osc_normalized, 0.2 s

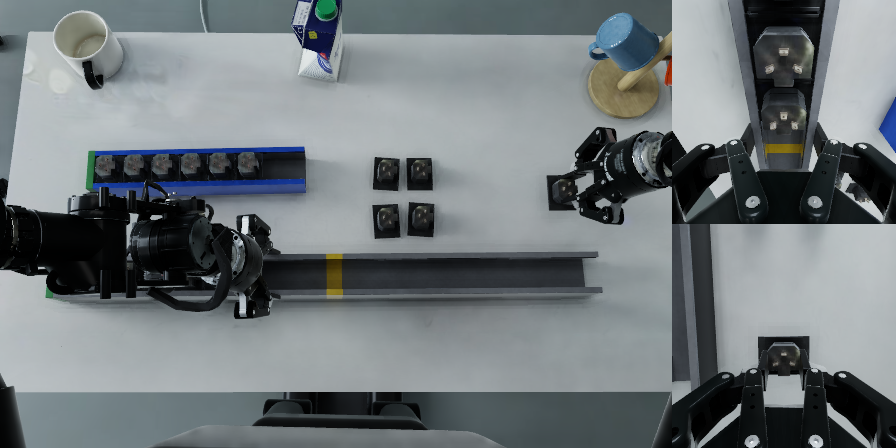R 392 -362 81, 5 26 -97, 100 -2 5, 32. L 273 82 55, 0 -31 -95, 100 -1 0, 62. Camera 149 -1 904, 23 -1 -97, -1 -100 1

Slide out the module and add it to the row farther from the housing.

[0.086, 0.157, -0.019, -0.006, -0.038, 0.005, 0.41, 0.000, 0.000, 0.000, 0.000, 0.000, 0.000, -0.27]
